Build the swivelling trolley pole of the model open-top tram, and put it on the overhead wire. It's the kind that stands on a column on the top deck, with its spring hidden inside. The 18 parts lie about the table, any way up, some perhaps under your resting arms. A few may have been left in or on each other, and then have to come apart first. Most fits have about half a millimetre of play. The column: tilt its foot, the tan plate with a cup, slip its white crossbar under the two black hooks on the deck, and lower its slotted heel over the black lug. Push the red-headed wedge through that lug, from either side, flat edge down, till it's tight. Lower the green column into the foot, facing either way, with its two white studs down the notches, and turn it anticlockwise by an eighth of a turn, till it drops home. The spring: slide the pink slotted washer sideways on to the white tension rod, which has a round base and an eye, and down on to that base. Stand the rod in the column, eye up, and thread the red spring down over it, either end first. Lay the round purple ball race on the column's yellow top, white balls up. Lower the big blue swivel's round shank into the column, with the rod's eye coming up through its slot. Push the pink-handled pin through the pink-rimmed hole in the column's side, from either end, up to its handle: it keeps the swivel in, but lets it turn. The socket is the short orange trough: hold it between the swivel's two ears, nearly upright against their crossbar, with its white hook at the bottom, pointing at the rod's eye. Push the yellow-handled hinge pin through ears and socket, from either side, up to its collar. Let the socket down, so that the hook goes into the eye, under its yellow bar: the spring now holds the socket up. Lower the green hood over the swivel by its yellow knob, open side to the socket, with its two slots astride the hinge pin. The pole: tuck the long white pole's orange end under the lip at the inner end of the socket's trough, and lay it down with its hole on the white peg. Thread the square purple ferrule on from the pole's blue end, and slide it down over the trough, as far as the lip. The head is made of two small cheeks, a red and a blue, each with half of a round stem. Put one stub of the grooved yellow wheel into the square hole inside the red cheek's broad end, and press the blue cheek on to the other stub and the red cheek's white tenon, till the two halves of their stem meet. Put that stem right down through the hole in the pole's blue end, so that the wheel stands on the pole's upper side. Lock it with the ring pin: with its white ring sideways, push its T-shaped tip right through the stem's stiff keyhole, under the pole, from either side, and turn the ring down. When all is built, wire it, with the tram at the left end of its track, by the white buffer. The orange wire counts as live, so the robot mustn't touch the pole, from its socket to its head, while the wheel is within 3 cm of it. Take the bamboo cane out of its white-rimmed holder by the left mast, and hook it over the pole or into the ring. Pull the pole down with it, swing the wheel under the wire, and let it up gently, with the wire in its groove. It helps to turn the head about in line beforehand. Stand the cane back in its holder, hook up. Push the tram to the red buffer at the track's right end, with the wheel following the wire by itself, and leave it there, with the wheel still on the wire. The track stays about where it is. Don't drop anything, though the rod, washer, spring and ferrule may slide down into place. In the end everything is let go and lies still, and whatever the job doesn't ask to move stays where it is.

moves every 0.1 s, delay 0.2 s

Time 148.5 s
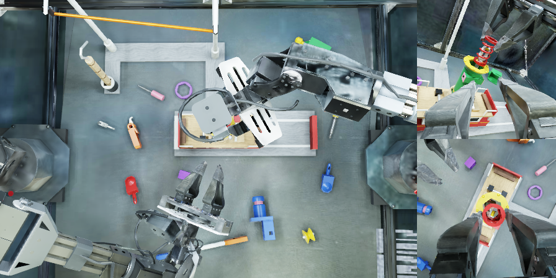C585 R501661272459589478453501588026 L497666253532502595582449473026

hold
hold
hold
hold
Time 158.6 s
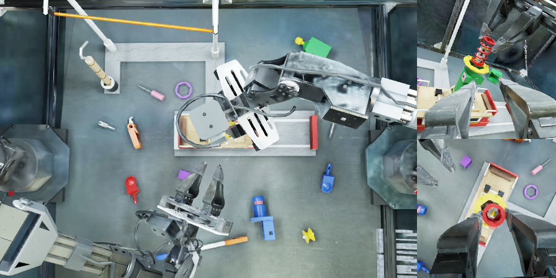C585 R500662273459590483454496589026 L497666253532502595582449473026

R497490501
R497493501
R498496501
R498498502
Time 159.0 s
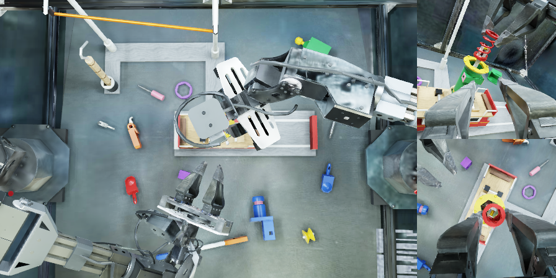C585 R500659273459590483454496589026 L497666253532502595582449473026

R498498501
hold
hold
hold
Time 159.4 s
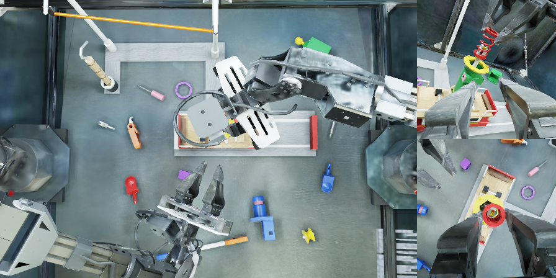C585 R499658273459590483454496589026 L497666253532502595582449473026

hold
R503501499
R505503499499500499490
R505502500
R505504499
R504507499
R504508499
R503508500
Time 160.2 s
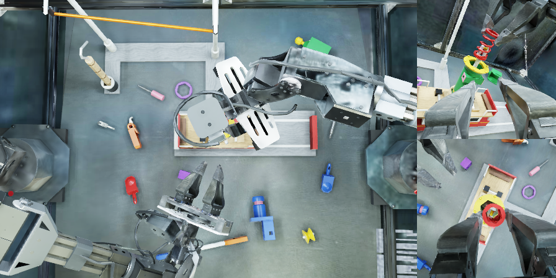C585 R500659273460590483454497589026 L497666253532502595582449473026

R503506500
R503503499
R503502500
R503502500
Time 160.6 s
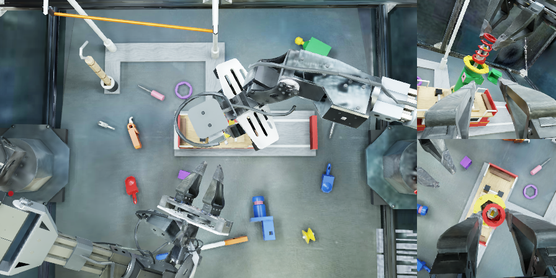C585 R500661273460590483455497589026 L497666253532502595582449473026

R503502500
R502501499
hold
R501498500
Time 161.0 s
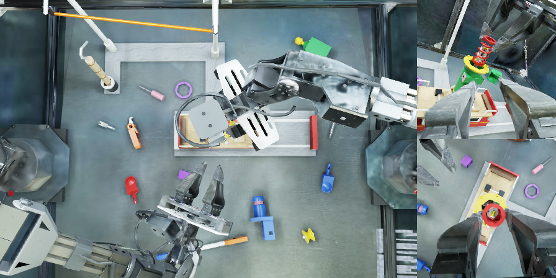C585 R500662272460590482454497589026 L497666253532502595582449473026

R501498500
hold
hold
hold
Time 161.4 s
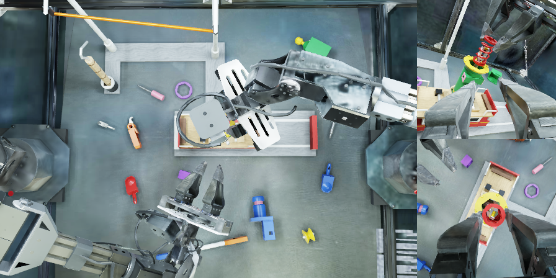C585 R501661272460590482454497589026 L497666253532502595582449473026

hold
R500497500499501501490
R499494499498501502490
R500493500497502502490
R500493500497502502490
R500497500
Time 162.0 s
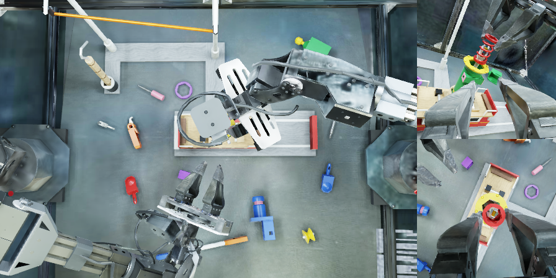C585 R501660272459589481455498589026 L497666253532502595582449473026

R500502500
R500505499
R500506500
R500504500
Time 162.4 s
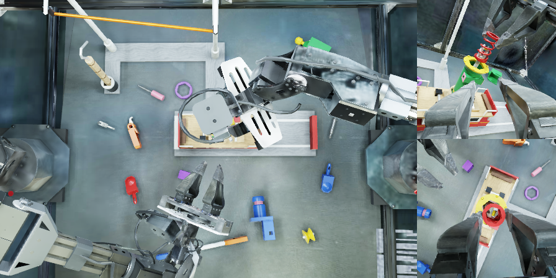C585 R500660272457588480456499590026 L497666253532502595582449473026

R500502500
hold
hold
R500502500499501500490
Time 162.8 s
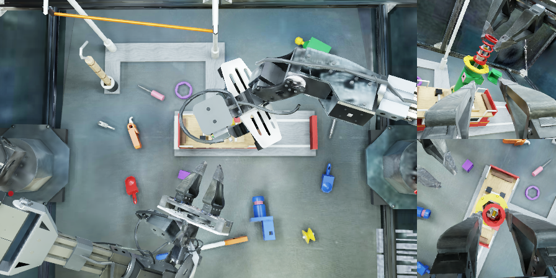C585 R501661272457588480456499590026 L497666253532502595582449473026

R499503500498502500490
R499505500
R500507500
R500508500
R500507500
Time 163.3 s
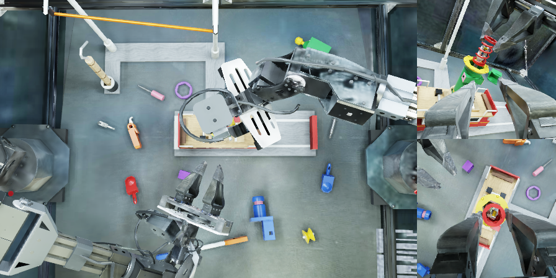C585 R500662272456588480457500590026 L497666253532502595582449473026

R499508500
R500508500
R500510500
R500509499
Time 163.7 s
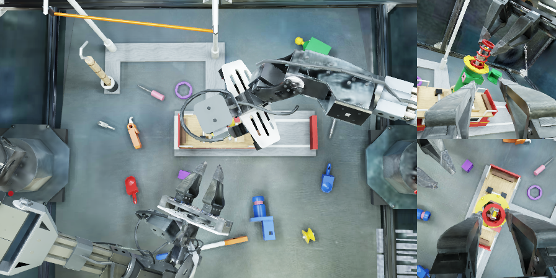C585 R501664272456587480458500591026 L497666253532502595582449473026

R499508500
R499509499
R500510499
R500511499
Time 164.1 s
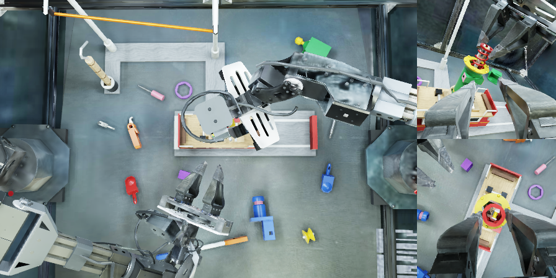C585 R501666272456587480458500591026 L497666253532502595582449473026

R500511500
R499511500
R499508499
R500507500
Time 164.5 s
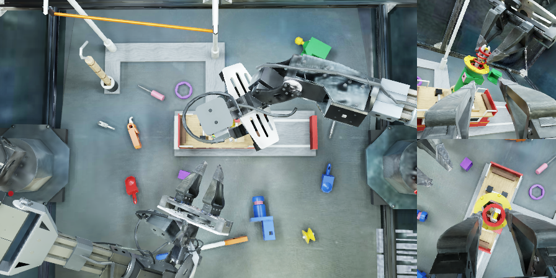C585 R501668272455587480458499591026 L497666253532502595582449473026

R499507499
R499506499
R499506499
R500506499
R500505500
R500503500
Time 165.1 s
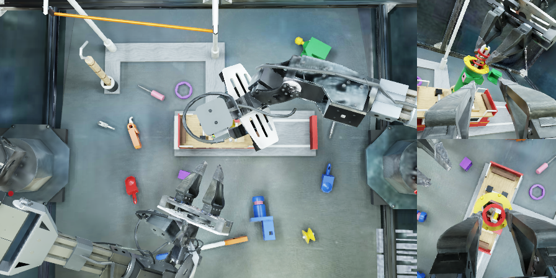C585 R501669272455587480458500591026 L497666253532502595582449473026

R500502499
hold
hold
hold
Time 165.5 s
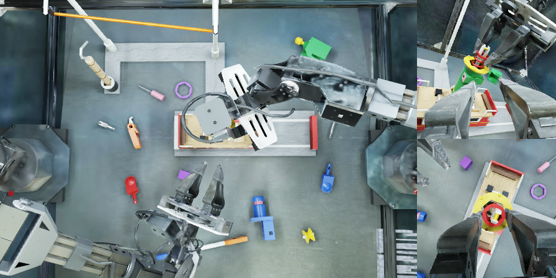C585 R501670272456588480458500591026 L497666253532502595582449473026

R500500500500500500514
R500500500500500500514
R500500500500500500512
hold
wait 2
